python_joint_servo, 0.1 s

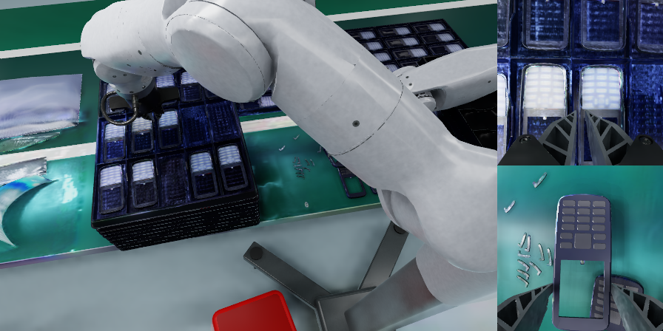R joints -9 -74 -22 -97 159 3 -45, 341 119 44, 10 36 -93, 7 -93 -35, 51. L joints 133 46 -68 -66 -122 31 -37, 417 571 188, 26 1 -96, 4 -100 0, 8. Camera -125 440 762, 55 -9 -83, -17 -99 -1
right.servo_j([-0.149, -1.298, -0.384, -1.687, 2.781, 0.056, -0.792])
right.gripper.move(0.051)
left.servo_j([2.314, 0.796, -1.183, -1.147, -2.133, 0.534, -0.642])
left.gripper.move(0.008)

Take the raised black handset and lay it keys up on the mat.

right.servo_j([-0.016, -1.354, -0.519, -1.654, 2.823, -0.005, -0.948])
right.gripper.move(0.036)
left.gripper.move(0.007)
